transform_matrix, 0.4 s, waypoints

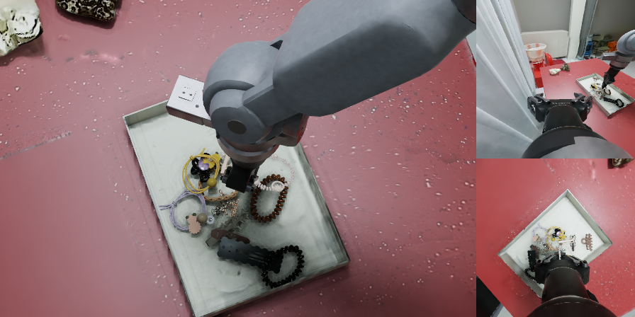R 390 -19 23, 0 0 -100, 81 -59 0, 6. L 300 345 213, 78 -21 -59, -27 -96 -2, 102. Camera 109 69 1021, 30 -8 -95, -26 -97 0
right matrix: 0.585 0.811 0.003 0.390 0.811 -0.585 -0.002 -0.019 0.000 0.003 -1.000 0.023; gripper: 0.006
left matrix: 0.560 -0.267 0.784 0.300 -0.170 -0.964 -0.207 0.345 0.811 -0.018 -0.585 0.213; gripper: 0.102

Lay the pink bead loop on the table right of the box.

right matrix: 0.586 0.810 0.004 0.374 0.810 -0.586 -0.003 -0.026 0.000 0.005 -1.000 0.045; gripper: 0.000
